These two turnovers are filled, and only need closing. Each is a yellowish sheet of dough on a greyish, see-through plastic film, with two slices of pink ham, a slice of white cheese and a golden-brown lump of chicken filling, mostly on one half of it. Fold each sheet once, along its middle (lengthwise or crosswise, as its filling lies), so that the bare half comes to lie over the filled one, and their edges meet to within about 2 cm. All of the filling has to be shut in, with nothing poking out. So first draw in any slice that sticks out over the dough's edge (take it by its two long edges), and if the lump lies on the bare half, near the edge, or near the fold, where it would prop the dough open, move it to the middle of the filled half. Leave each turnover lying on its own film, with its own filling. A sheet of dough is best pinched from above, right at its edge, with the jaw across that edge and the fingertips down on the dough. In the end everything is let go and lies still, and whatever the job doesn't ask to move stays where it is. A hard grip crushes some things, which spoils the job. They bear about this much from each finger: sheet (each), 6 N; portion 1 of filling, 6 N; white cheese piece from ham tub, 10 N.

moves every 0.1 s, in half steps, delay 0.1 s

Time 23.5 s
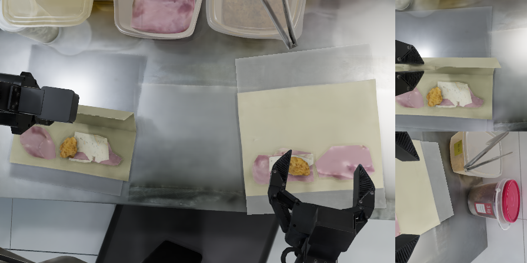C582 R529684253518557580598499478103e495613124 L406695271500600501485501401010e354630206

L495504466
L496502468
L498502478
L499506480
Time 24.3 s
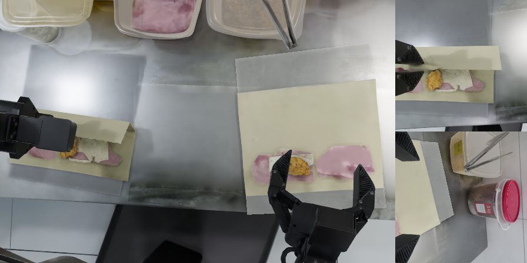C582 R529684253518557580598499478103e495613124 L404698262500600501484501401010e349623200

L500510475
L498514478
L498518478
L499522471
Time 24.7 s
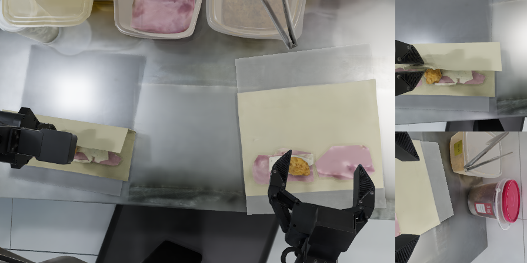C582 R529684253518557580598499478103e495613124 L403700258500600501484501401010e348621197

L499522471
L497522472
L498518476
L498520478
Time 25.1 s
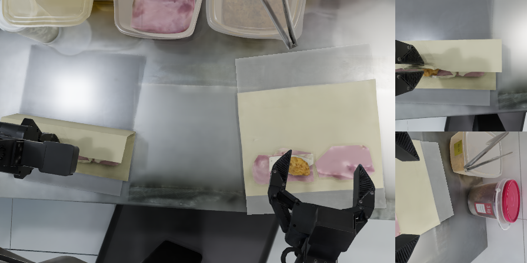C582 R529684253518557580598499478103e495613124 L402704253500600501484501401010e348618195

L499522482
L499520482
L500518485
L500518485
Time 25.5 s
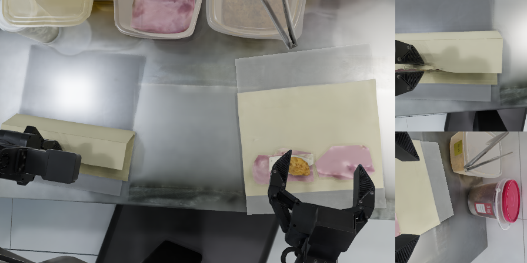C582 R529684253518557580598499478103e495613124 L402707251500600501484501401010e348617193

L501516487
L501514487
L501512489
L501510489
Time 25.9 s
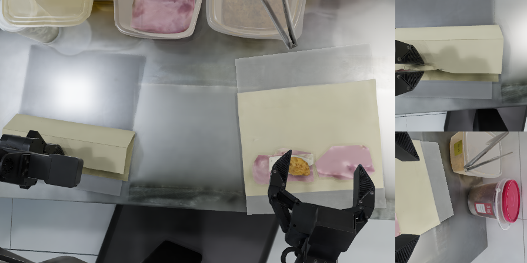C582 R529684253518557580598499478103e495613124 L402710249500600501484501401010e348617192

L502512491
L502512493
L502510493
L503510495
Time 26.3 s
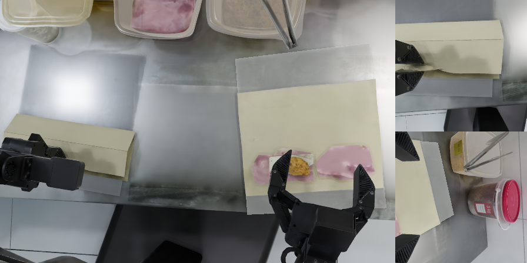C582 R529684253518557580598499478103e495613124 L401712248500600501484501401010e348617191

L503510495
L501510496
L501510496
L503510495
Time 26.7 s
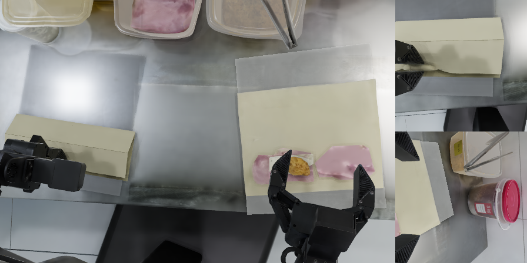C582 R529684253518557580598499478103e495613124 L401713247500600501484500401010e349617191

L503510495
L503510495
L503510497
L503510497
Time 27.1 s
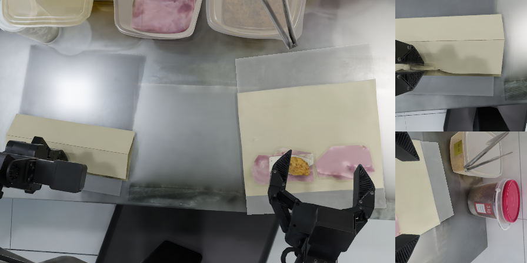C582 R529684253518557580598499478103e495613124 L401715246500600500484500401010e349617191

L503506497
L503502497
L503502497
L503502497
L504502499
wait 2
L499498498500500500511
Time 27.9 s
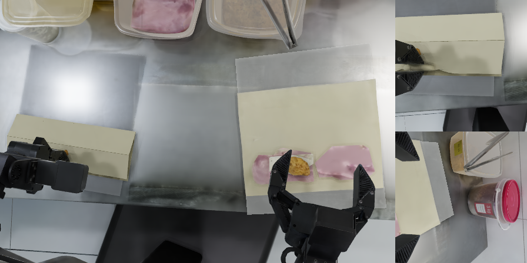C582 R529684253518557580598499478103e495613124 L401716246500600501484500401010e349617191

L500496500500500500511
L500478500500500500508
L501462502
L486436502
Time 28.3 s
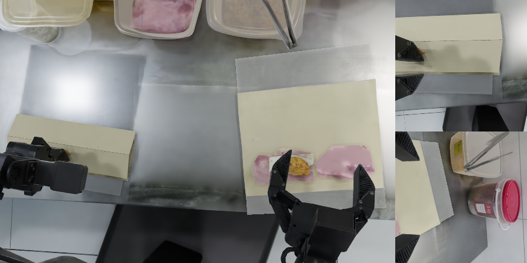C582 R529684253518557580598499478103e495613124 L402713246500600500484500401019e348616190

L471416501
L465406501
L465408499
L477446500
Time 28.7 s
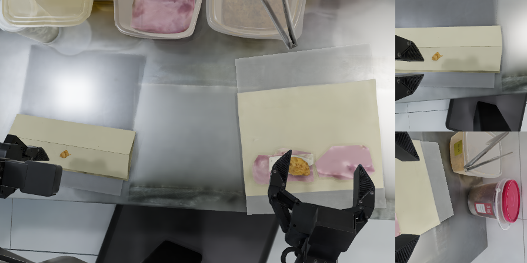C582 R529684253518557580598499478103e495613124 L397697246501600500484500401020e343608190

L489482499
L498498499
hold
hold
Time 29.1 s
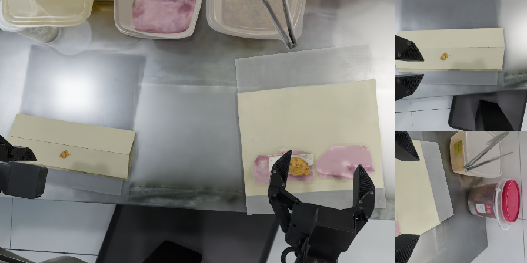C582 R529684253518557580598499478103e496613124 L395692246500600500484500401020e340604190

hold
R498504509494486493460
R498510515488474487460
R502506522487468483460e600514509
R502504524487468483460e604512516
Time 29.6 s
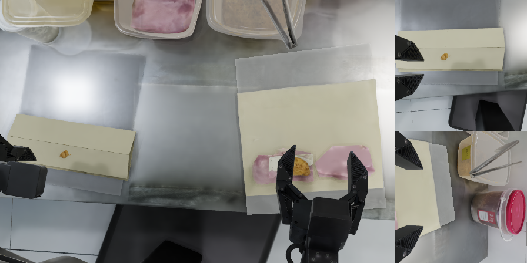C582 R528686254512561578599493490076e503614125 L395692246500600500484500401020e340604190

R498504525489466482460
R497504526489468482467
R498508523487468483480
R497506526488468485492
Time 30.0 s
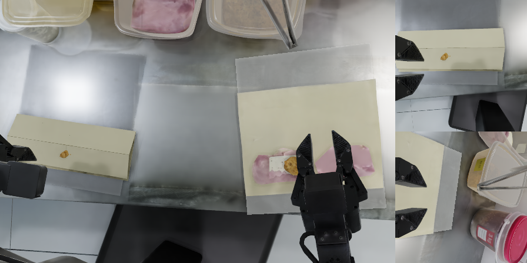C582 R528688258503568574597481514030e522617130 L395692246500600500484500401020e340604190

R498506523487468483500
R498504523487468483500
R498506523487466483500
R498506525489466482500
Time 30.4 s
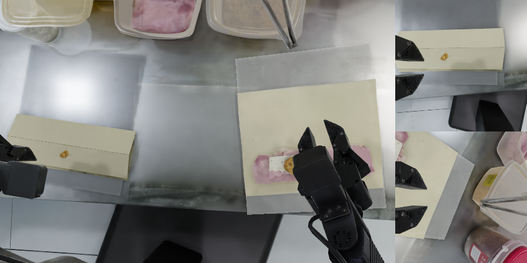C582 R527690261494575566588473538026e538618139 L395692246500600500484500401020e340604190

R500510523487468483500
R499510521487468483500
R500510525487468483500
R502512524487468483500
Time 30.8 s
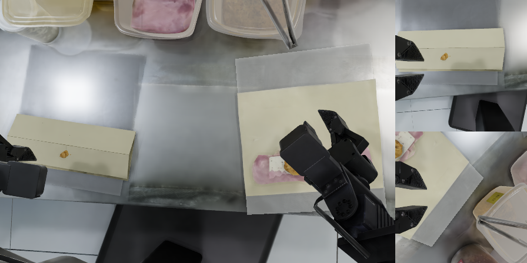C582 R526693265489582556573469561026e552617151 L395692246500600500484500401020e340604190

R501516529487468483500
R502520531487468483500
R501522533487468483500
R501522533489468482500
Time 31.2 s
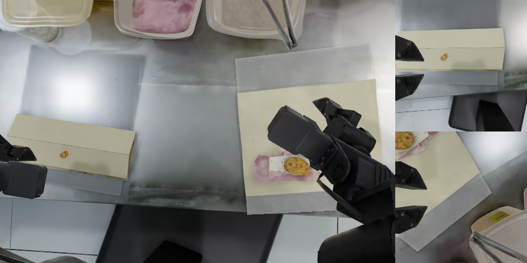C582 R526697269488589544553469579026e560616166 L395692246500600500484500401020e340604190

R501522533490468484500
R498524530488468485500
R499526529487470483500
R498526530488468485500
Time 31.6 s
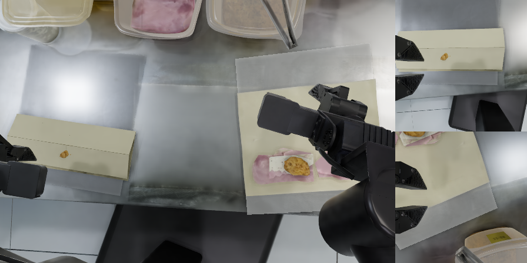C582 R526703274490594532529472591026e562618178 L395692246500600500484500401020e340604190

R499514521494482491500
R503510518494486491500
R498516515491480490500
R497516519493480489500
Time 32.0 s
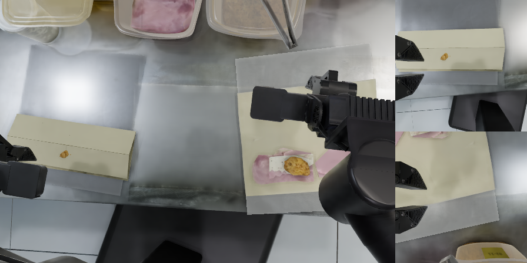C582 R526706278493597524512477597026e561619187 L395692246500600500484500401020e340604190

R501508512497490495500
R498508509497492497500
R500510508494488493500
R499510511494486493500
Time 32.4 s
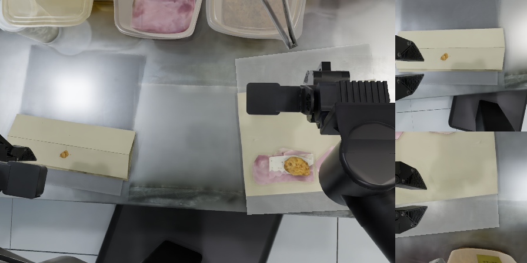C582 R526709280496598520502480598026e561620192 L395692246500600500484500401020e340604190

R499510513496488493500
R501510510494488493500
R496506507497492497500
R500502506
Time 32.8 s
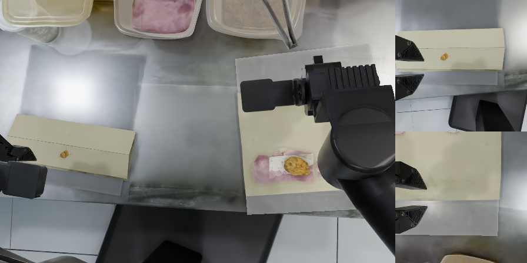C582 R526711281499599516493484599025e559621196 L395692246500600500484500401020e340604190

hold
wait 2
R502506499
R504512501
R504510499
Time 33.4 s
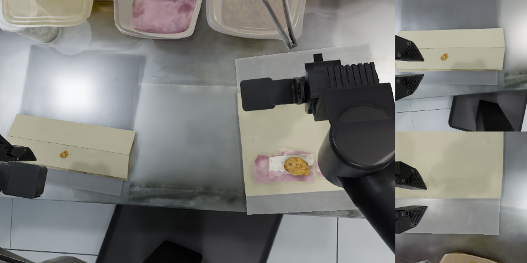C582 R526711282499599516493484598025e559621197 L395692246500600500484500401020e340604190

R501512498
R499514498
R499512498
R498512499
